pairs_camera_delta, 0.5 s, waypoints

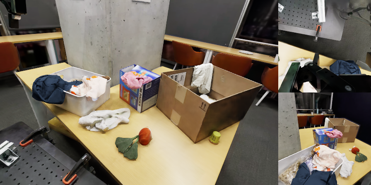R -400 -201 419, -30 87 40, -92 -38 13, 88. Camera 606, 7 -86 -51

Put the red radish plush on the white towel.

position x=+119 y=+24 z=+94 rotation rx=+3.4 ry=+4.7 rz=-1.9
